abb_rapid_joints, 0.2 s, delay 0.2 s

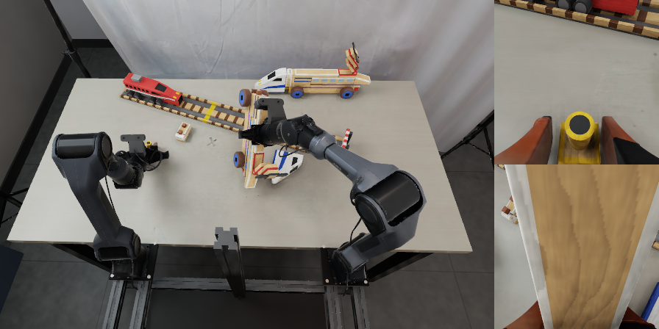R joints 26 89 -60 16 28 12, 325 -48 182, 47 43 -77, 27 -90 -33, 31. L joints 3 112 -24 3 -51 -1, 382 326 30, 85 5 -52, 5 -100 -1, 37. Camera -192 -49 903, 50 3 -86, 3 -100 -2
T_ROB_R: MoveAbsJ [26.3,89.4,-59.8,16.0,28.2,12.0], vmax, fine, tool0;
T_ROB_R: g_MoveTo 31.3;
T_ROB_L: MoveAbsJ [2.8,112.3,-23.9,2.5,-50.9,-0.8], vmax, fine, tool0;
T_ROB_L: g_MoveTo 37.4;

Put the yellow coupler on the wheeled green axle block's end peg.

T_ROB_R: g_MoveTo 17.6;
T_ROB_L: MoveAbsJ [3.0,112.5,-24.5,3.4,-51.2,-0.9], vmax, fine, tool0;
T_ROB_L: g_MoveTo 2.9;
